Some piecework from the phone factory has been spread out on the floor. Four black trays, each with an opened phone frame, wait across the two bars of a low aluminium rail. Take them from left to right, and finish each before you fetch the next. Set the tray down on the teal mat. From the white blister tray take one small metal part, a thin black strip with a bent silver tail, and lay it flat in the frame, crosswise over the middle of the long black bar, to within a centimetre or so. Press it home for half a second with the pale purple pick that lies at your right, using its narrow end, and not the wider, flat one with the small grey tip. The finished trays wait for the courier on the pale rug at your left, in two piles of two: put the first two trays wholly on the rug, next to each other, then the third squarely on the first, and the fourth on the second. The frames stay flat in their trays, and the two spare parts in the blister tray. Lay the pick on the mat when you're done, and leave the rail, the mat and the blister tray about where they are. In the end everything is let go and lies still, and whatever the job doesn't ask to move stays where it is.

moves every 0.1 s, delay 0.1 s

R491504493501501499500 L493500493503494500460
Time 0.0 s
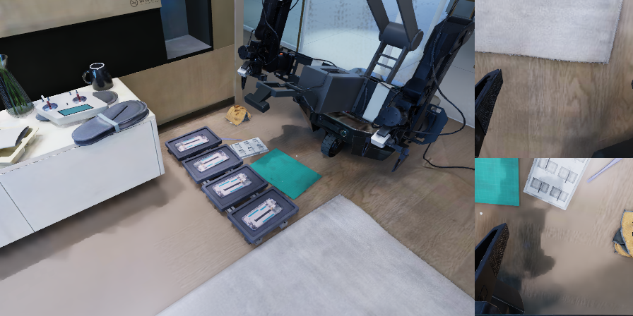C541 R518680566483597481426501568101 L620676437479596480438503578101

R482508485501502499500 L485499487505488501460
R470522477502504498500 L469503477509479502460
R462533471503505497500 L459506468510472501466
R466548475504505495500 L449517467512470500478
R468557480504505496500 L445526470511468500491
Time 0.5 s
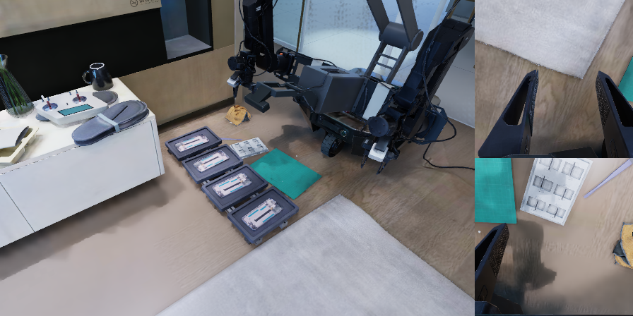C541 R506690557486598484430502572101 L608679428485598486414494551039

R475565494506505497500 L443537479510468498500
R482569500504505497500 L435543494513471502500
R492567510504505496500 L439549503510473499500
R497564515504505497500 L444550509507474498500
R500548515503504498500 L446550523506476499500
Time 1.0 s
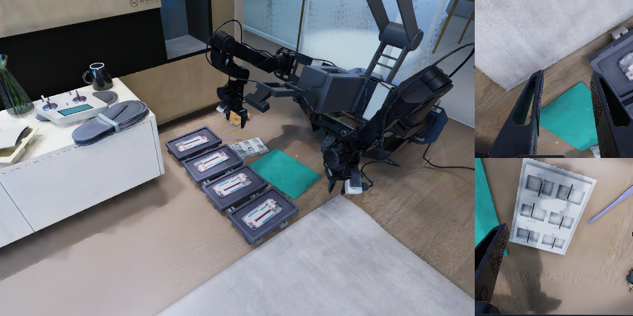C541 R498720555491599491437501577101 L582698421494600494400494494035

R501534512502503499500 L449549529505477498500
R498516505 L453546540505479499500
R497506500 L456544545503480499500
R495500498 L462539551503482499500
R495500497 L466535554503483499500
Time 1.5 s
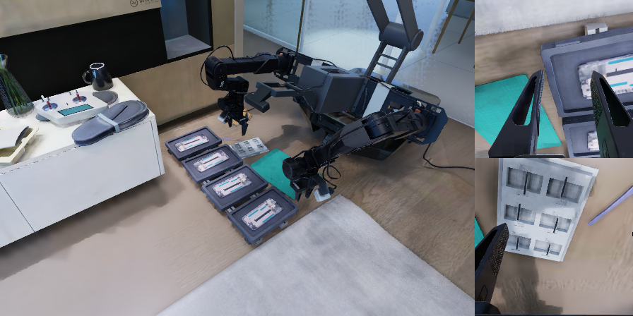C541 R500732560494600495439500579101 L561721437499600498412499453035

R495500497 L475525544502488500500
R495500497 L482517534501492500500
R496500498 L490507517500496500500
R497499499 L493501506
R498499499 L496499500
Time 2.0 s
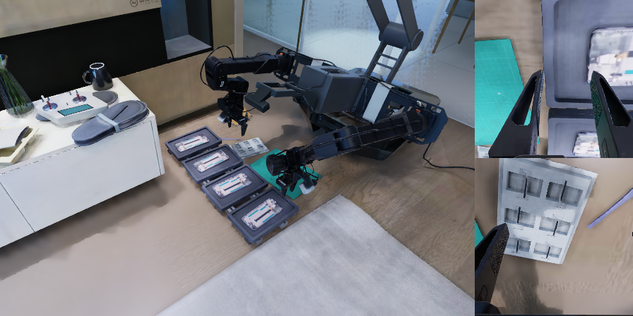C541 R499732559493600495439500579101 L553731453501600500420501440035

L497498500
L497498500
L498498501
L498498501
hold
hold
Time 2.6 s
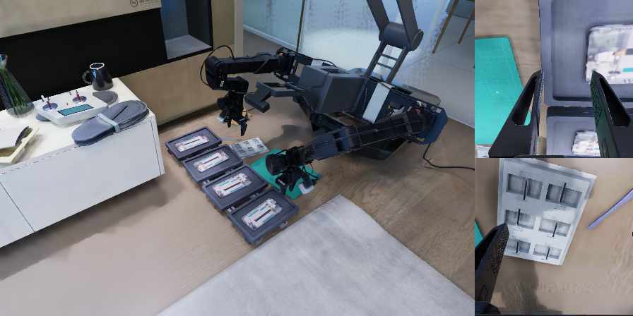C541 R499732559493600494439500579101 L552731453501600500420501440035

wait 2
L499503510500499501500
L499505521500498501500
L502516525
L505526523
L504534512
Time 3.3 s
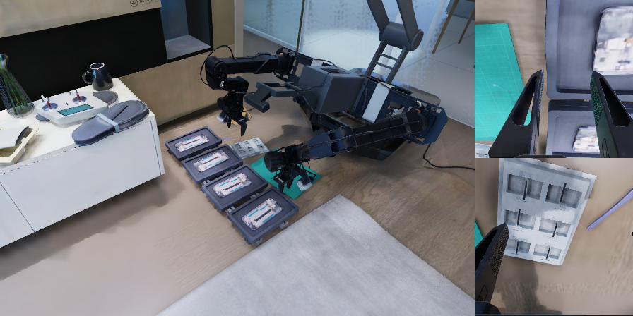C541 R499732559493600494439500579101 L551733459499600500422499438035

L502538503
L502531498
L502522499
L501511499
L501505499
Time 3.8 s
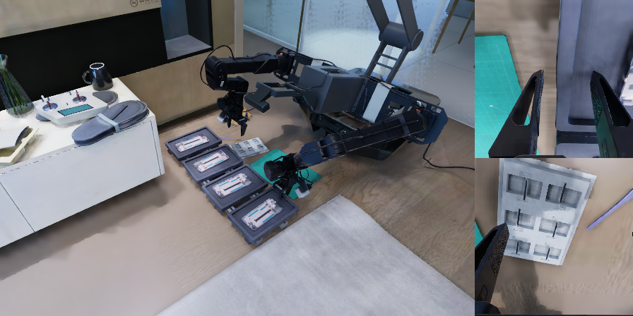C541 R499732559493600494439500579101 L551746461499600500422500438035

L501502499
L501502500
L501502500500500500466
L501502500500500500466
L502502500500500499480
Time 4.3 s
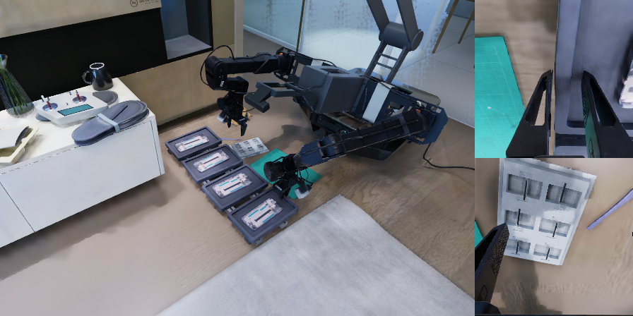C541 R499732559493600494439500579101 L551747461499600500422500438015

L502501499500500499491
L501501499500500500491
L501501499500499500491
L502501499
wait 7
L501490499
L501479499
L501472502500503500491
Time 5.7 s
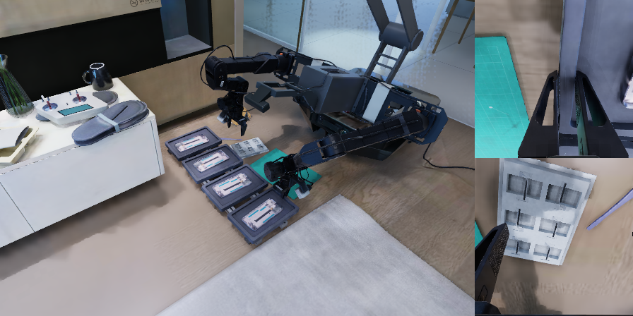C541 R499732559493600494439500579101 L552746461501600500422501438010

L498469505501506502491
L504480513501514501491
L511490518501521501491
L516496524501527501491
L521498529501532500491
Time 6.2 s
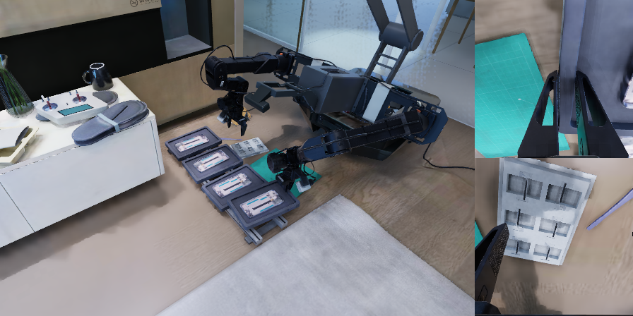C541 R499732559493600494439500580101 L555738464500600500409500458010

R507507499500502499460 L522498532501533499490
R514513497501504498460 L522498532501533500490
R524520496501506496460 L521498531501533501490
R527523493501506496460 L522498531501533500490
R529524493501506495466 L522498531502534500490
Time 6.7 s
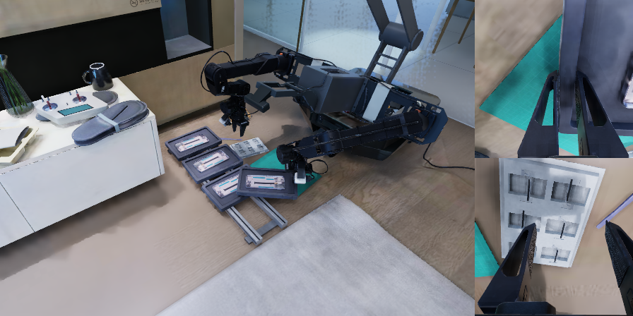C541 R503737558493600497445499584048 L566739476500600499401501517010

R529524493501507495482 L521497532502534500490
R528524493501507496495 L520497529501531500490
R529524493501506496500 L518498528501528500491
R526521493501505496500 L513508522502521500491
R522518494501504496500 L509517517502515501490
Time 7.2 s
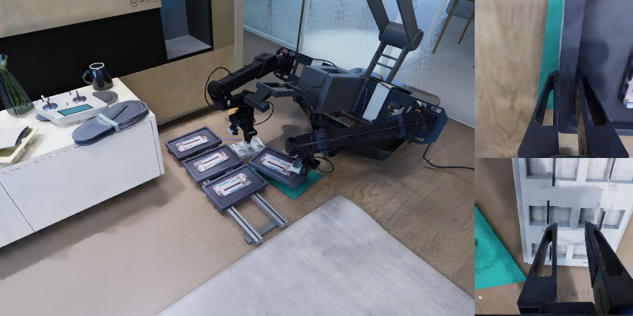C541 R515748555498600500457499590022 L576741488501600499425502566010

R513510496500502498500 L505529510501507501490
R507504499 L500538503
R503500500 L497530501
R503500500 L497519501
R503500500 L496506504
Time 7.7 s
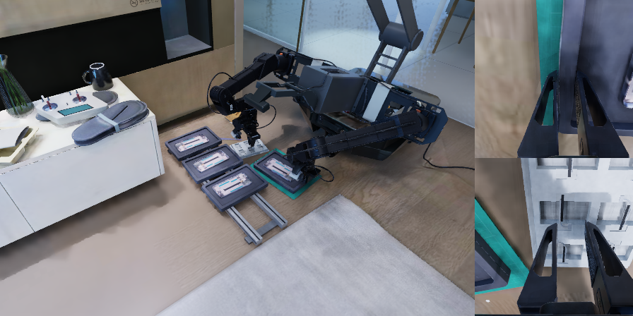C541 R518751554500600500459500591022 L579755491502600500432501573010

R503500500 L496501503
R502500500 L496501504
L495500504
L496500504
L495500504
L495500504
L496500504
R503510499502500496500 L496500504501500501524
R506521499503500493500 L496499504501500501524
R501521497502500496500 L497488503501500501518
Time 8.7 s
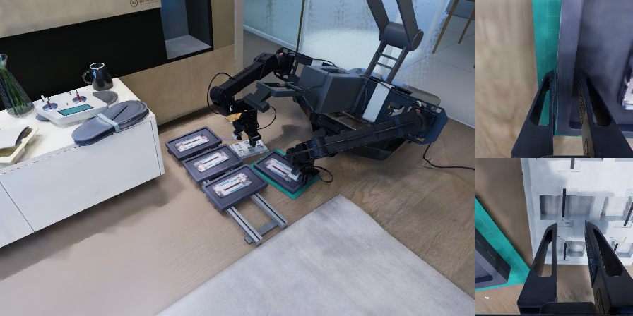C541 R521754554505600502459500591022 L578756491501600500432501573023

R497516498 L499476501
R498509500 L503470493
R498504501 L506471486
R498501501 L516480468
R498501502 L523488455
